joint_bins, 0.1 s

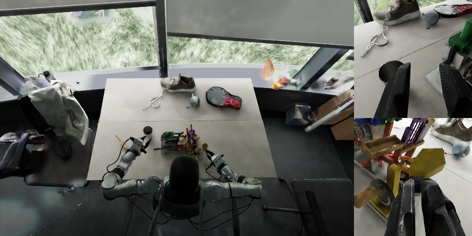R joints -32 -96 85 -22 41 -50 -16, 229 -139 125, 73 66 -19, 69 -70 21, 8. L joints -118 124 -149 -24 -72 -27 -13, 270 211 167, 84 -47 -26, -50 -86 -6, 29. Camera -92 37 1154, 46 1 -89, 7 -100 2

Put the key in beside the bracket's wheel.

126 132 125 124 119 132 121 0 141 119 128 125 122 112 127 89
